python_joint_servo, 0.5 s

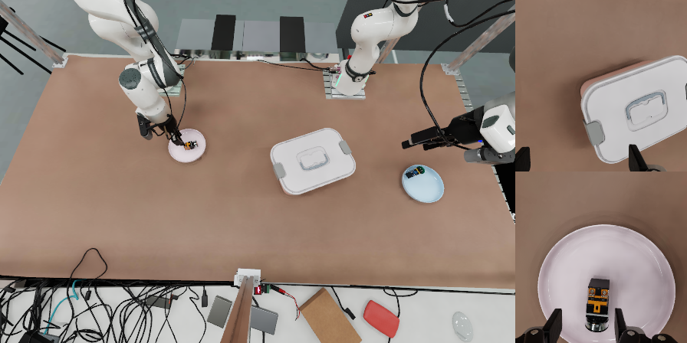R joints 12 -2 14 -154 8 158 84, 396 -335 103, 6 8 -99, -92 -39 -9, 52. L joints 14 4 -8 -100 -17 97 3, 558 497 385, -8 -30 -95, 9 -95 30, 89. Camera 835 27 933, -33 0 -95, -2 100 0
right.servo_j([0.207, -0.029, 0.241, -2.682, 0.140, 2.750, 1.469])
right.gripper.move(0.052)
left.servo_j([0.249, 0.073, -0.146, -1.741, -0.300, 1.687, 0.057])
left.gripper.move(0.089)

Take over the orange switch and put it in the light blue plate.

right.servo_j([0.218, 0.151, 0.217, -2.607, -0.095, 2.761, 1.737])
right.gripper.move(0.054)
left.servo_j([0.249, 0.073, -0.146, -1.741, -0.298, 1.687, 0.057])
